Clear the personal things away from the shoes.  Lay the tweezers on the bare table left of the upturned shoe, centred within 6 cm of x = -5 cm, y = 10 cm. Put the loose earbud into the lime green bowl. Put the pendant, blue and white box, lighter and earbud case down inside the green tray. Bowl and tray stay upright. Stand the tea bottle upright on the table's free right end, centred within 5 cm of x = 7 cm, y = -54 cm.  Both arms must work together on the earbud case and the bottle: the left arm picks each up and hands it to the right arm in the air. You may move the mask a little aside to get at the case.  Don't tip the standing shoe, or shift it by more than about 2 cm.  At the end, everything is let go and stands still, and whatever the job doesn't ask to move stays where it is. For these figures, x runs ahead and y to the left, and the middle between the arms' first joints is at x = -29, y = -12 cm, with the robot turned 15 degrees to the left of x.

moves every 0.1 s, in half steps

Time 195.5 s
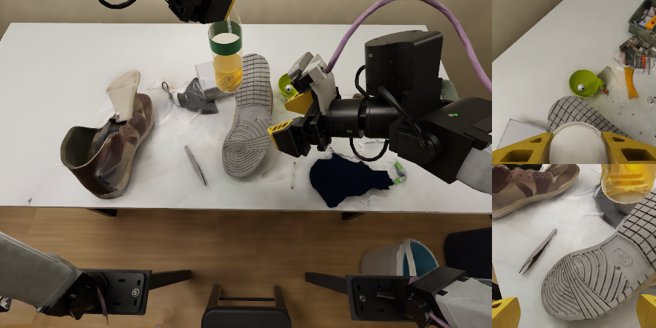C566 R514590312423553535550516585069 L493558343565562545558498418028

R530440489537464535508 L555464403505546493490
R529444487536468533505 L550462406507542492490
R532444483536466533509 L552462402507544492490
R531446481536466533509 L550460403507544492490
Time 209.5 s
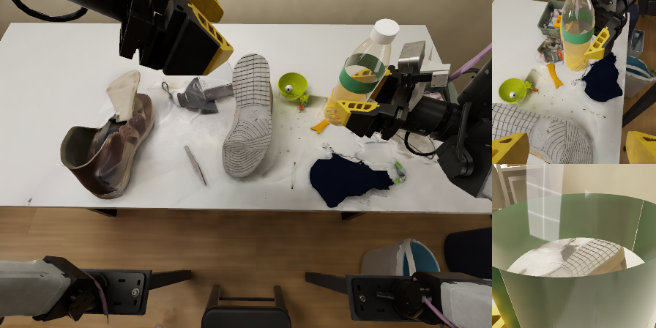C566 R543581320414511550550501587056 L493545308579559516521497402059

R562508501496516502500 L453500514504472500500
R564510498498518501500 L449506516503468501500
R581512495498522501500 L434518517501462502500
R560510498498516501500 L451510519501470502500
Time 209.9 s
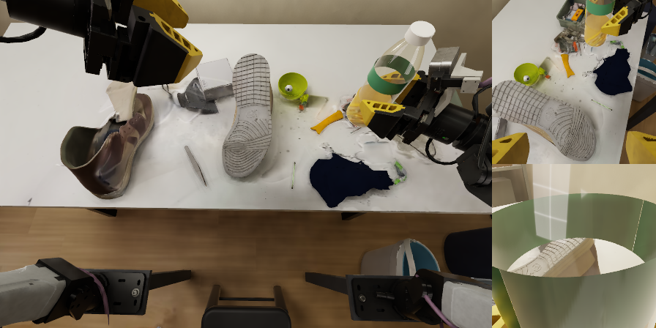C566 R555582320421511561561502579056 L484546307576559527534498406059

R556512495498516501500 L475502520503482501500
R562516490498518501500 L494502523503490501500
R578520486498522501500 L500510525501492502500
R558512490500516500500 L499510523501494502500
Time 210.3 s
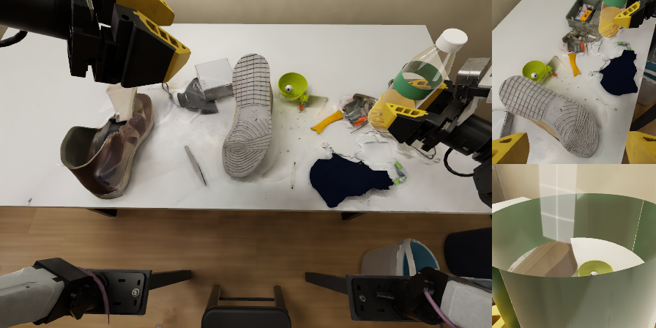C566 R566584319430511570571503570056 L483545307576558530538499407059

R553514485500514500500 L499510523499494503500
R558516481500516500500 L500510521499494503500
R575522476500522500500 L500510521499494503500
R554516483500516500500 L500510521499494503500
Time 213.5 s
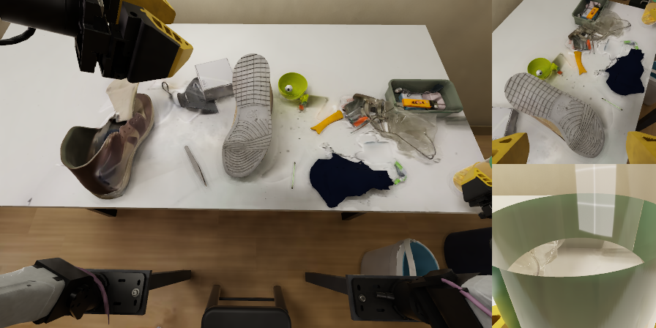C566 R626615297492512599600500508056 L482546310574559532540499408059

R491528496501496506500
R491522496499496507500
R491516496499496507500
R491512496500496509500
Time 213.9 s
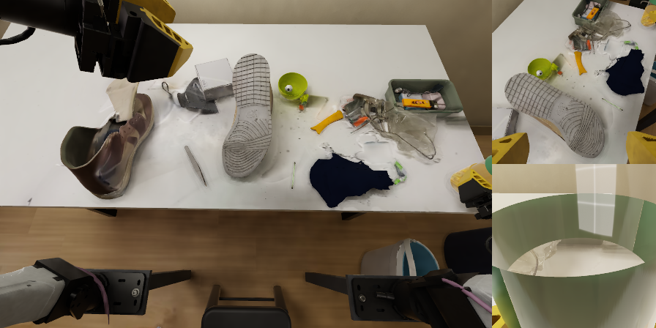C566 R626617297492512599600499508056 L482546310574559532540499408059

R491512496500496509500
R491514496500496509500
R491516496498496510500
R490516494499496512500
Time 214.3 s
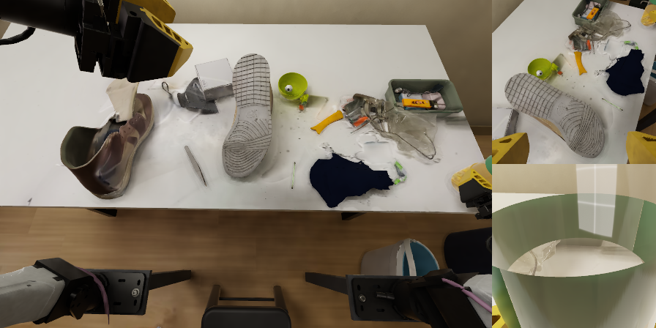C566 R626617297492511599600498508056 L482546310574559532540499408059

R490514494499496512500
R490516494498496513500
R488516495498496513500
R489516497498496513500
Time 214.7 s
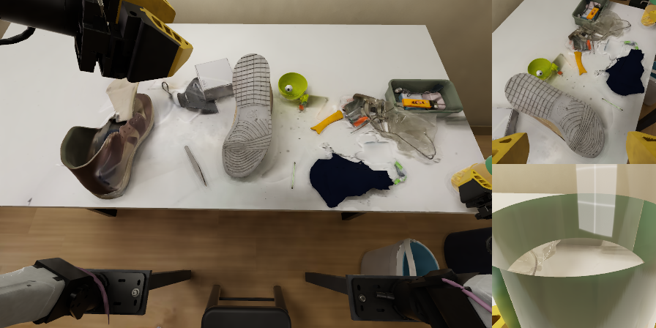C566 R626617297492511599600498508056 L482546310574559532540499408059

R489514497499496512500
R491514496499496512500
R491514496499496512500
R489516497498496513500
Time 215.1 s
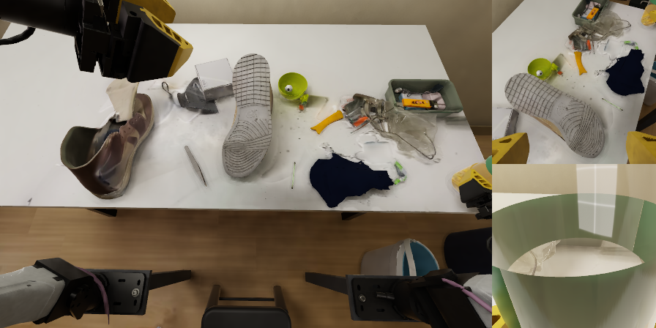C566 R627617297492511599600497508056 L482546310574559532540499408059

R489516497498496513500
R489524497498496513500
R488530495498496513500
R488530495498496513500
R491522496499496512500
R491516496500496509533
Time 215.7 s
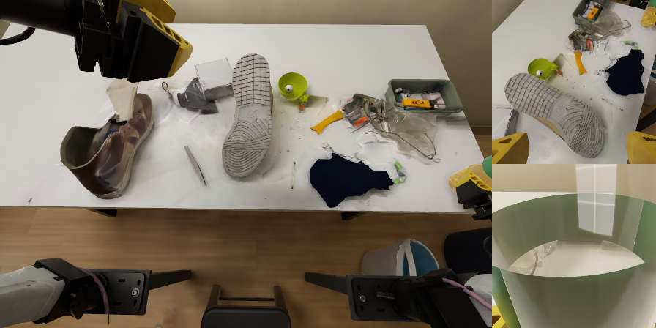C566 R626618297492511599600499508056 L482546310574559532540499408059

R491516496498496510533
R491518496497498511520
R493520495496498514500
R493520495496498514500
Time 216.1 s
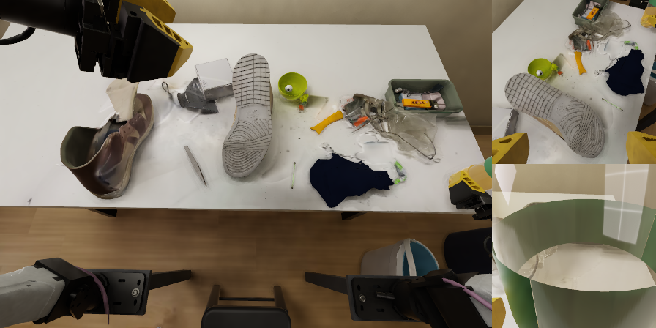C566 R626618297491511599600497509088 L482546310574559532540499408059

R493520495497498515500
R495508478497498515500
R497496461497498515500
R497486447496498514500
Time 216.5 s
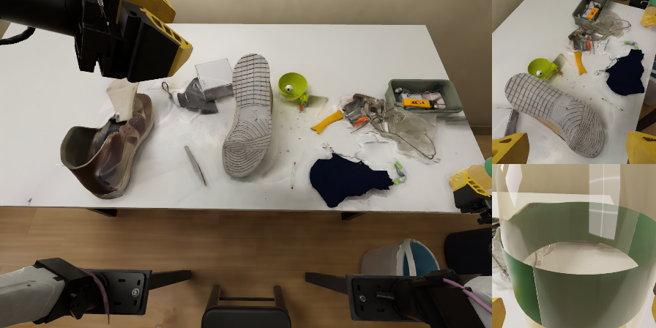C566 R628616294493511599600495508088 L482546310574559532540499408059

R492484446497496515500
R480484449492496523500
R471480450487500532500
R467452454480506531500
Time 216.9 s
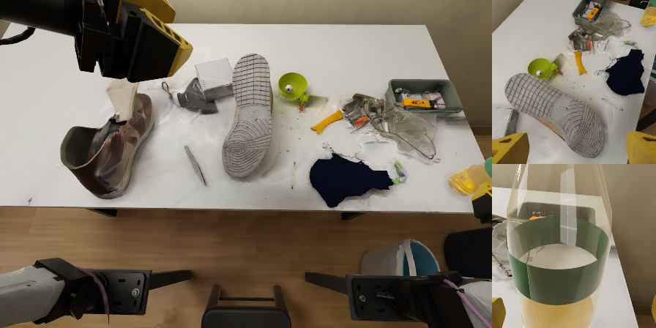C566 R631611288495514599599491507088 L482546310574559532540499408059

R466422457474512527500
R466402461468516526500
R466402466463520529500
R466450475471514536500
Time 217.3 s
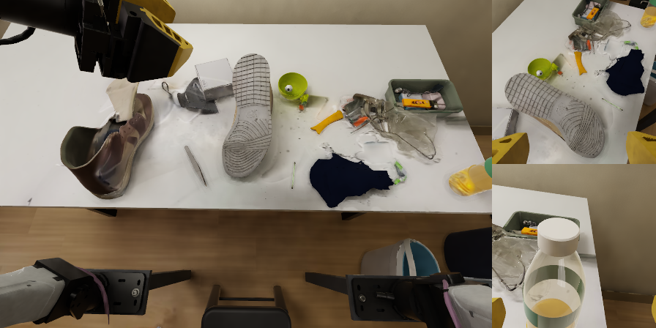C566 R631591283504524597598483500088 L482546310574559532540499408059

R468506483480510544500
R474540489486506546500
R480534492492504536500
R484524495494502528500
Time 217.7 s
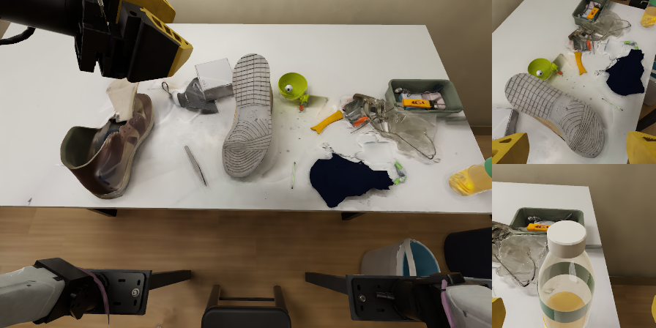C566 R629592282504530595600492498088 L482546310574559532540499408059

R486520496497502524500
R486520496497500524500
R486518496498500522500
R489518497498500522500
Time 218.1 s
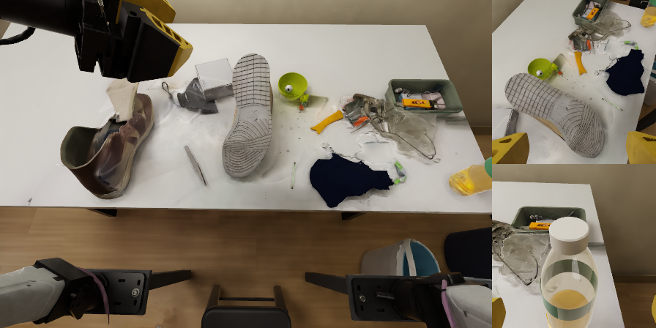C566 R628592282504530595600494498088 L482546310574559532540499408059

R489514497499502519500
R489514497499502519500
R489514497499502519500
R489514497499500519500
R489514497499500519500
R489514497500502521500
R489514497500502521500
R489514497500502521500
R489514497499502519500
R489514497500502521500
R489514497500502521500
R489514497500502521500
R489514497500502521500
R489514497500502521500
R489514497499500519500
R490512498499500516500
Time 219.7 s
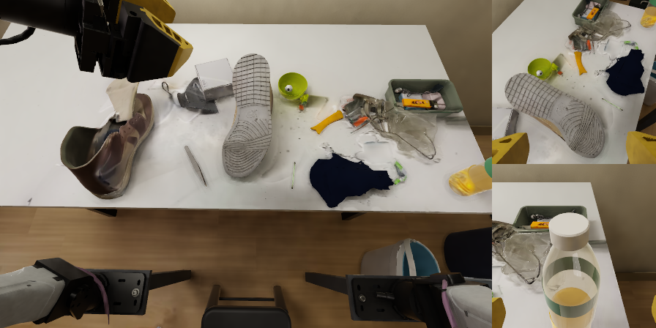C566 R628593282503531595600498498088 L482546310574559532540499408059

R493508499499500512500
R496502500
R496502500
hold
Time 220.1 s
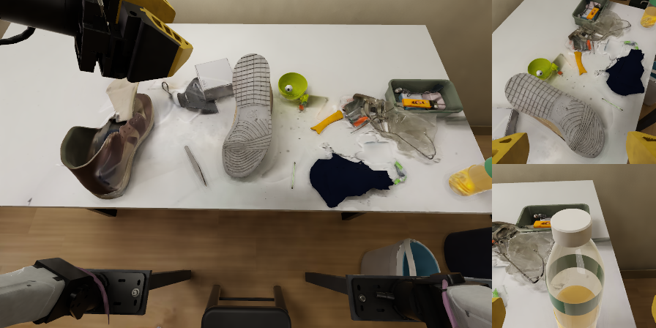C566 R628594282502531595600500497088 L482546310574559532540499408059

done
